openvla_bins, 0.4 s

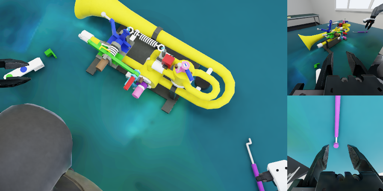R 305 253 861, -4 31 95, 97 -21 11, 45. L -270 -54 845, 92 -9 37, 24 90 -37, 32. Camera 949, 0 -36 -93

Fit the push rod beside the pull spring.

128 128 128 128 128 128 144 128 128 128 128 128 128 98
